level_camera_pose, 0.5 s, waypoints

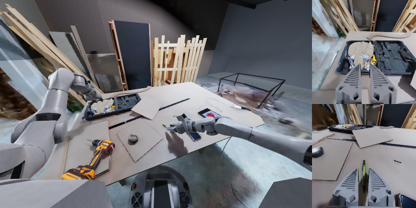R 112 577 518, -54 64 55, 72 1 70, 40. L -522 407 681, -26 75 62, 92 0 39, 33. Base. Camera 612, 0 55 84, 100 1 0
R528644380446564555572501570040 L370602420474575562592500539033 B500500500

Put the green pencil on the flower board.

R527649381446564555572501570039 L370602420474575562592500539034
